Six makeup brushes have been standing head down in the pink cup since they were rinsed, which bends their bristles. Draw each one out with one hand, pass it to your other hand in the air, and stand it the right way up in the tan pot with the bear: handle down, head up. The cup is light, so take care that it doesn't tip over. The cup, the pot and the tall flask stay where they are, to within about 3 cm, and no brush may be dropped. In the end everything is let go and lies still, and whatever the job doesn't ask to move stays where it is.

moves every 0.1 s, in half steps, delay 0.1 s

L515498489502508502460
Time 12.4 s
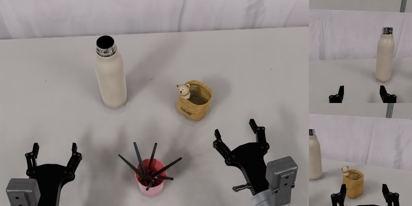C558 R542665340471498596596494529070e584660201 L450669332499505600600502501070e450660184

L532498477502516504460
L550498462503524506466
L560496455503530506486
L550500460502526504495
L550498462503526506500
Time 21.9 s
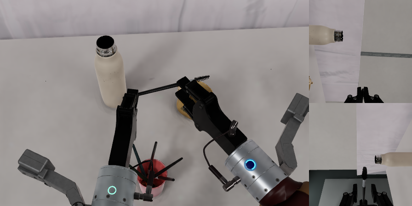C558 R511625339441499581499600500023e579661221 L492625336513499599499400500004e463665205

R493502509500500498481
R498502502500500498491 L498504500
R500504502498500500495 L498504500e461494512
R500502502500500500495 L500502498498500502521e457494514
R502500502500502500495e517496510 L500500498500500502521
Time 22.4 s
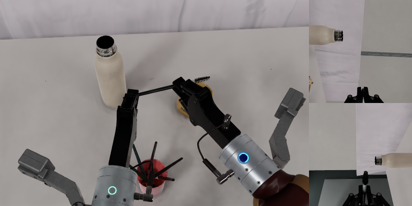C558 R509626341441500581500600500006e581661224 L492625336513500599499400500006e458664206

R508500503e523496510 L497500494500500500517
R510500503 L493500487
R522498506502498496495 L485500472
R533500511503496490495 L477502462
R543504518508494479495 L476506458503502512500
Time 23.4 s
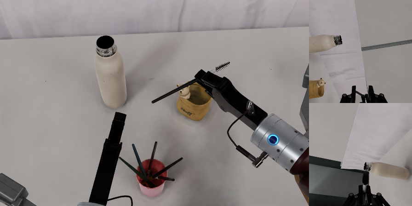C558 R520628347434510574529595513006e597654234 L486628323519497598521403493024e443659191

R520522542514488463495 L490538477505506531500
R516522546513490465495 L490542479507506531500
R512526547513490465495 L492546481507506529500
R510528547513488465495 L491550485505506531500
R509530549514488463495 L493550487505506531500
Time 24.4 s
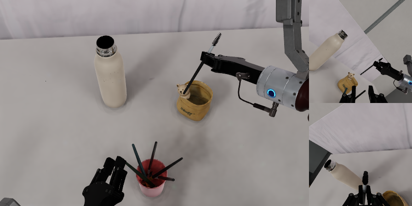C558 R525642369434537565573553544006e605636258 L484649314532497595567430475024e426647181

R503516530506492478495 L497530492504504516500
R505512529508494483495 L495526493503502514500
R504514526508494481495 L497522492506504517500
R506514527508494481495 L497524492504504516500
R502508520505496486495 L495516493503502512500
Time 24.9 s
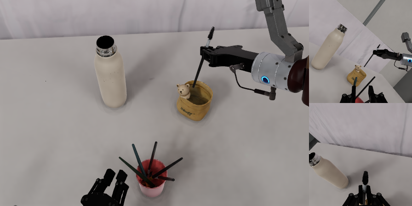C558 R526647377438547563578532553006e604629266 L484658312537499593577445469024e423644181

R506508517505498488495 L495510493503502508500
R505506514505496488495 L497510494503502508500
R505506514505496490495 L496510496505502509500
R504506516505496490495 L496508496505502509500
R505508514505496490495 L495508493503502508500
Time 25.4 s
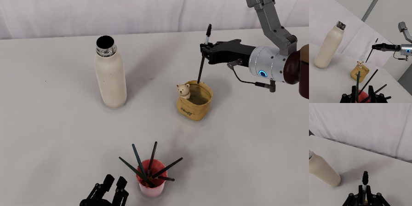C558 R526650381440551562579522557006e603625269 L483662311538500593581452467024e422643181

R505504511503498492495 L496504496501502506500
R503500506
L498496500
L498494500
L498494500
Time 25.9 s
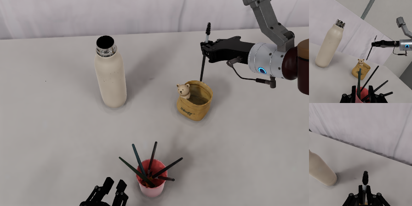C558 R527650382442552562579519558006e602624271 L483663310539501592582454466024e421642181

L498494502
L498496502
hold
hold
hold
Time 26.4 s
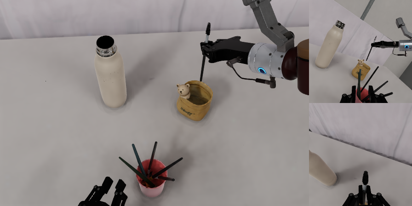C558 R527650382442552562579519558006e602624270 L483662310539501592582454466024e420642182

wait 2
R501520492 L503502514500500496500
R499540486 L506504527499500494500
R498566478 L512506539499500494500
R496574478 L516504546498500496500
R498556482 L513500533
R498554482 L510498525
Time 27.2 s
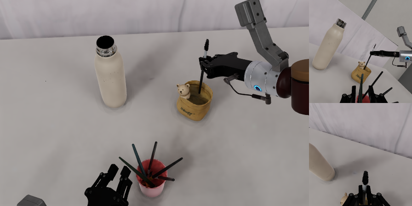C558 R527662378442552562579519558006e603628267 L485663319539500592580450466024e424647187

R500560482 L510502525
R500558482 L508502521
R499540486 L505500513
R499518494500500500517 L503502506500500500475
R498510496500500500517 L502502504500500500475
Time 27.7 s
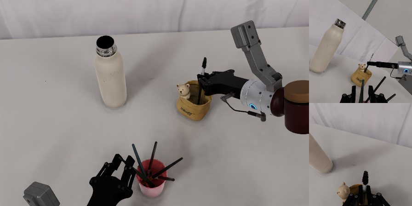C558 R527672376442552563579519558008e603631265 L487663323539500592580450466014e425650191

R498506498500500500514 L502502502498500500486
R498504498
R503496492 L496486504
R509490487 L487470505
R518476480 L473446510
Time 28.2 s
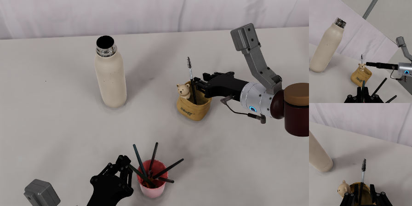C558 R527671375442552562579519558022e605631263 L486661323539501592580449467005e424649191

R522470476 L467434511
R518476482 L475448510
R519464474497508514500 L475446510e490490499
R524444460494516526500 L469436511e484486500
R518434456495520530500e524536438 L459420512
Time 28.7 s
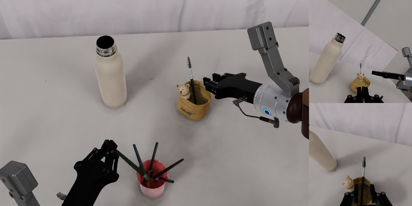C558 R532663369441549564580525555022e610632258 L480649325539501592580449467005e420646192

R506434454495522532500e510542441 L461422512
R490436455493522535500 L462418515
R484436458495520536500 L462416517502498498496
R477436462495520536500 L488420539497498490496
R475440464495520534500 L516426562492496483496
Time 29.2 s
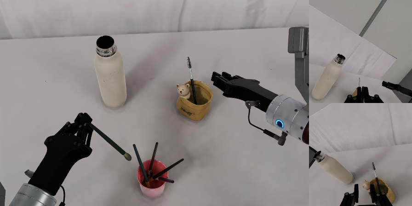C558 R532647359442536573578551537022e612640246 L472630329538502592579447468005e415642196

R477450472495518530500 L542454564494496481496
R482462476496514524500 L553484555495498486496
R486466481496512522500 L557508552493500485496
R491476487497508516500 L539502534497500492496
R491478487497510516505 L539506534495498489496
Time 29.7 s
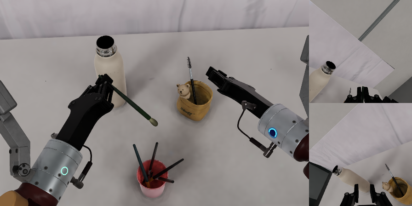C558 R528636354446526580569569524022e606647240 L482624343536503593571435474005e424650214

R491474487496514518505 L546510541491496485496
R486470483498512522500 L558514546490498483496
R491480487499508516500 L539508532495498489496
R493484487497510516500 L535506531493498485496e549516531
R495480489496512520500 L535508533490496481496
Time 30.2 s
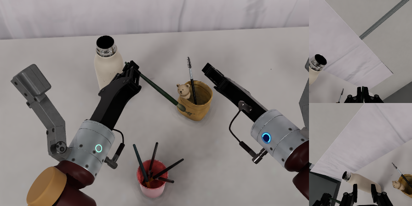C558 R526631351451521584560579516026e601651238 L492626352534505594564426480005e435654225

R491478487496510520500 L537506532490498481496
R497484490497508514500 L528506525491498485496
R495484489496510518500 L520504520490496483496
R497484492496512520500e459520482 L519502516490496481496
R495486491496512518500e459518482 L515500513492498483496
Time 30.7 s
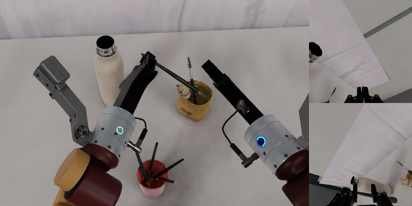C558 R524627349456516588548587508026e595655235 L499628358533508594552415489005e446657231

R499488492497510516500 L509500513491498485496
R499494494499504508500 L503498510495496491496
R499494494497508514500 L503498508491496485496
R499488494496516524500 L505500509486496477496
R493490489496514522500 L503498508488496477496
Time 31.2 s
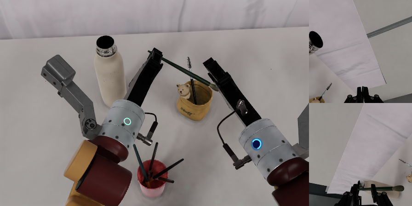C558 R525624348462513592536593502026e588658232 L502628360532512594540409497005e452657233

R493496491494512522500 L501496508486494475496
R499496494494514526500 L499498506483492468496
R496498496497508516500 L500496504481492464496
R496500496 L496500504481492464496e509496513
Re517496508 L496498504481492464496e497492516
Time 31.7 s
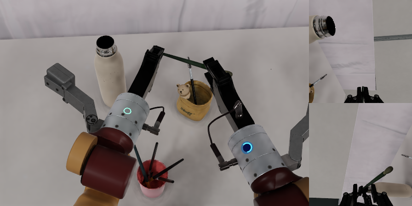C558 R524623347470511595521598496026e580660229 L503628362531517593514402513005e461658235

Re519496508 L498500502481494468496
L502498500483494470496
L496498502485494470496
L496498502492496483496e489494511
L494498503497498494496e477494508
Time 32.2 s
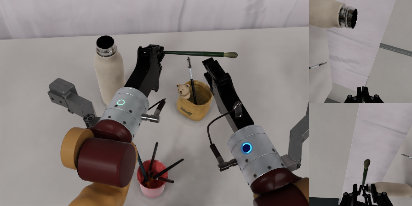C558 R524623347469510595521598496026e581660230 L503628362532523592485406529005e463657238

hold
hold
hold
hold
R489502529
R481504556500500502500
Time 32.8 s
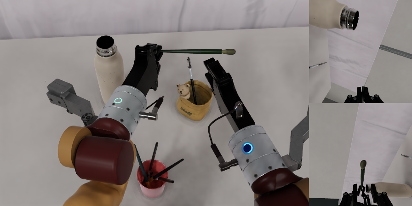C558 R524623348470511595520598496026e581659232 L503628362532523592485405529005e460656239

R480504560500500502491 Le475494506
R483504551500500500491 Le467492507
R491502529500500500476e509490529
R497500512500500500481e518492518
R500500504502500498491
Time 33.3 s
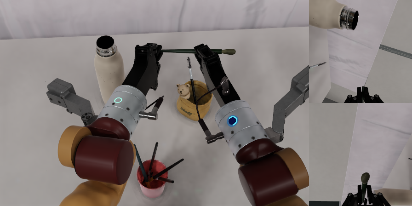C558 R520624358470511595519598495009e578658239 L503628362532523592485405529005e458656239

R500502502500500500493 Le473492506
R500502502500500500493 L502502498500500500521e469492505
R500502502500500500493 L502500498500500502521
R502500502e515496507 L493498491500500500516
R504498500e519494508 L483496484
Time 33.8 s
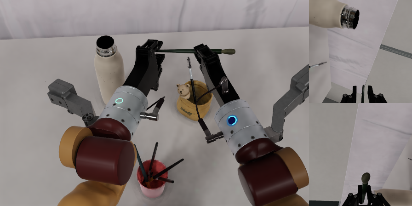C558 R520624358470510595519598495008e581657240 L503628361532523592485405529024e454655239

R510496499 L472500473503500506500
R513496495 L467498467507502511500
R518496496500498498493 L471500469514504519500
R520498496499498494493 L478502476519506528500
R522498496497498486493 L486510475521508532500
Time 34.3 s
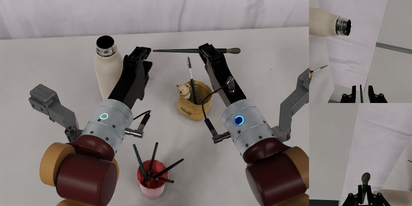C558 R523623358469511594521598496008e584656241 L497626355532519593497402521024e447656233

R520496498498496478493 L490512473521508530500
R520496500498494476493 L493516471519508530500
R518498502498494476493 L495518469519510530500
R516500503498494476493 L497520470521510530500
R512502505498494476493 L497524470519508530500
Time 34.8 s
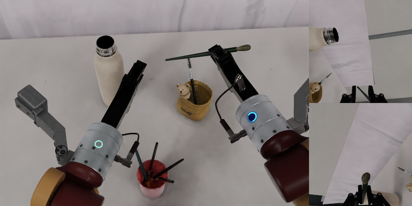C558 R527624357468520592540591495008e591653244 L494628349535509593525403500024e436655224

R507506507496494476493 L501526468519508530500
R507510507496494476493 L501526468521510530500
R505510509496494476493 L503530466519510530500
R505514511496494476493 L503532466519508530500
R501516512496494476493 L507532465519510530500
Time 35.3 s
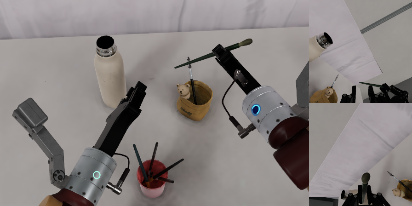C558 R529626359468530590559580495008e596648249 L494633342540501592550416479024e426651216

R501518512496494476493 L505534466519510530500
R501518514496494476493 L503534466519508530500
R502518516496494476493 L505538466519508530500
R500520516498494476493 L507538465519510530500
R499520516498494476493 L507538465519510530500
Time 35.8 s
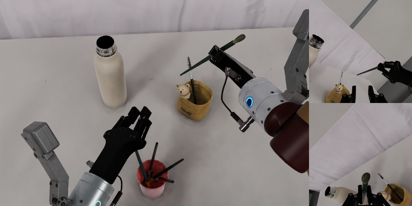C558 R529631362470539587576565497008e597644255 L496639334547495588569439460024e419646210

R497524516496494476493 L507538465519508530500e484486480
R496522518496494476493 L507540465519508528500e488488481
R496522518496494476493 L507540465519510528500
R496522518496494476493 L507540465519510530500
R494522518496494476493e484488521 L508538463519510530500
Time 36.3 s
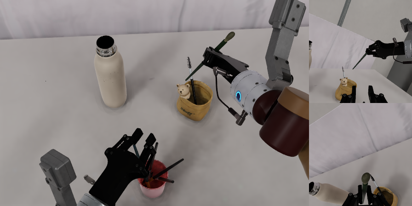C558 R528637366475548584588547500008e597639261 L498647326555493583578469446024e415643206

R494522518496494476493e482488520 L508538461519510530500
R493524515496494476493 L508538463519510530500
R497522516496496476493 L508538463519510528500
R495522516496494476493 L508538463519510528500
R494520518498494476493 L506538462519510530500
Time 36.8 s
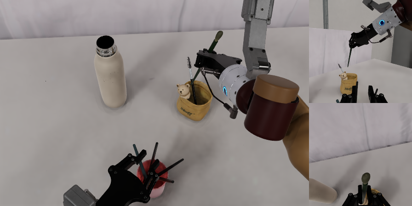C558 R527643371483556581597524504008e593635267 L500656317563493577577506437024e413640204

R496520518498494476493 L504536462519510530500
R497520514496494476493 L503534464519510528500
R497512510497496486493 L502522476510506517500
R499508508499498488493 L500520478507506513500
R501510508497496486493 L502518476511506515500
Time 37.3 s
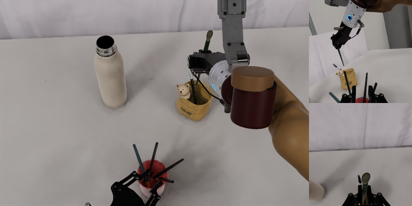C558 R527647374489560580599508508008e590631271 L502662311569496573570532436024e411638203

R499512508497496488493 L500520476511506515500
R499508506499498492493 L500516480507506513500
R500508504499498492493 L500514482505506511500
R500506504499498492493 L500514480505506511500
R502504504499498492493 L500514480505506511500
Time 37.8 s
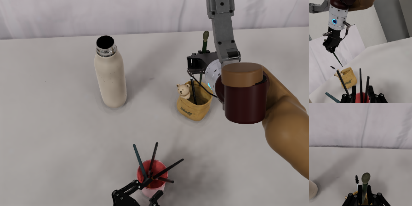C558 R527649375492562578599499510008e589629273 L502665308571498570564545437024e410637202

R500506504499498492493 L500514480507506511500
R500504504e490504501 L500510484503504506500
Re492506497 L499508488
L501504490
L501504492
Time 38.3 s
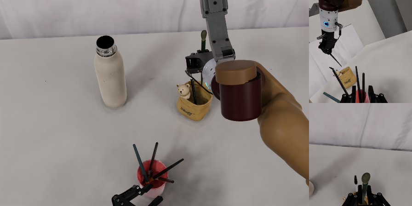C558 R527650376494562578599495511008e587629273 L502666306572500569560551438024e410636202

L501504492
L501504492
L501502494
hold
hold
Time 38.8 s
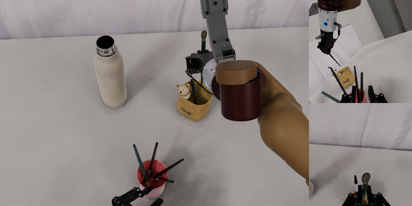C558 R527650376494562578599495511008e587629273 L502667305573500569559551437024e409636202

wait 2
R502520498 L509498507
R504538496 L521498516496500498500
R507560491 L528498525
R505564490 L528498525
R503556490 L522500522500500498500
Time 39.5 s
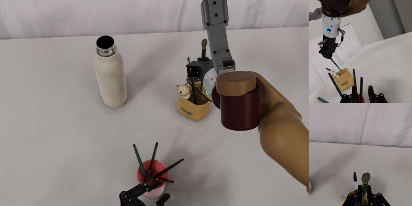C558 R527657375494562578599496511008e588631271 L506667308573501569560549436024e411639204

R503544492 L517500516
R503536492 L511502511
R503532494 L509502509
R501526494 L507502507
R500520496 L505500507
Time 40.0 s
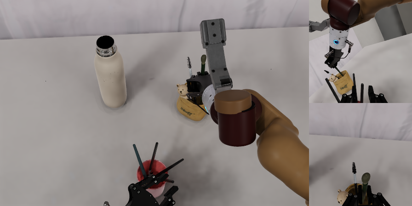C558 R528667374494562578599496511008e589634269 L509666311573500568560548436024e414642206

R500516496 L504502504
R500516498 L504502504
R500516498 L506502505
R500518496 L506500505
R500510496 L504502504
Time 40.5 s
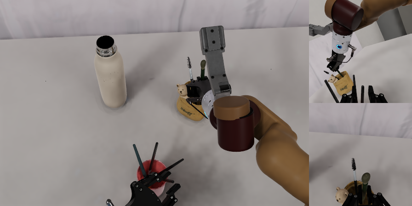C558 R528671373494562578599496511008e590635268 L511666312573500568560548436024e415643207

R500506498500500498515 L502502502500500500476
R500502500500500498515 L502502502500500500476
R498502498500500498512 L502500500500500500486
R498502498 L502500500500500500495
L502500500500500500495
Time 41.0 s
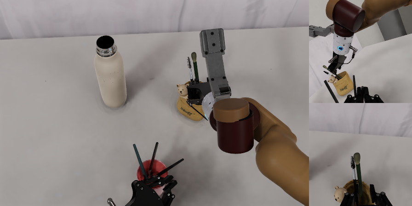C558 R529672373495562578599495510021e590636267 L511666313573500568560548436005e415643207

L502500500500500500495
hold
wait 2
R501492494 L502486496
R499484488 L507472491
R502474478 L510450481
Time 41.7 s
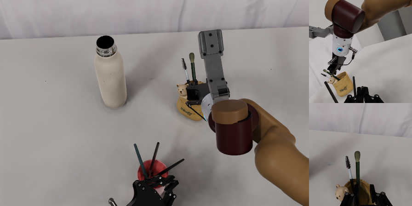C558 R528671372495562578599494511021e590636267 L512664312573500568560548436005e415642207

R505466472 L510436477
R504474480 L508452483
R502474482501502514500 L508450483
R502470476498504524500 L508442479
R505476484498504518500 L508450483
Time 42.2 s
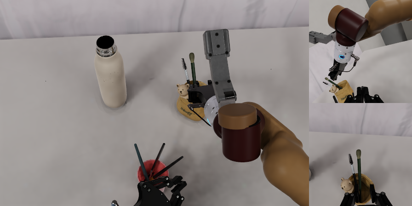C558 R528665366492562578599500510021e593637265 L514653307573500568560548436005e411639205

R503474486498504522500 L510452483
R500470480497506532500 L510442479
R503474486500506524500e506518476 L508450483
R501474484498506524500e502520476 L503446492495498486495
R494468477497506534500 L498434500490496473495
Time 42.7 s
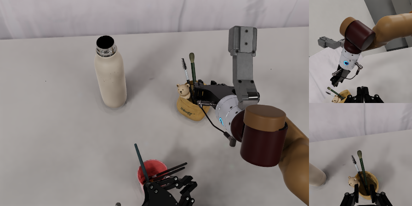C558 R528658362482561577598521506021e596640260 L517640303573499568561547436005e409636205

R494456477498508538500 L486432523491494467495
R496458478496508538500 L474444544489494465495e520526502
R496460480497508536500 L466458559489494467495
R496462482497508534500 L462468565491496469495
R495472486498506524500 L469480553494496479495
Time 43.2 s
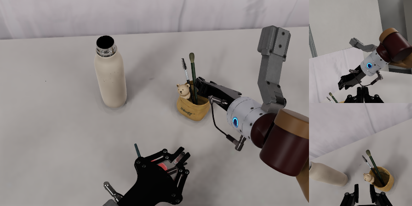C558 R525648356467555577585553499021e597645253 L512627313568485572573517434005e413640206

R493470485498504524500 L467482555494494479495
R492466483497506530500 L466480559492496473495
R495470487500506526500 L469484551494496477495
R491468485499504528505 L469484553492494475495
R490460483497506534505 L464482561491494469495
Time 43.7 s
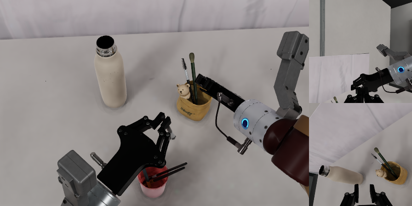C558 R523641352459548577571570494023e595649249 L505623325562477575577496436005e418645210

R495470489498504524500 L472486544494496479495
R493470487498504524500 L474488540494496479495
R490460483497508534500 L471486548491496469495
R486452479498508540500 L469484549489494463495
R486454479498508540500 L470486545487494463495
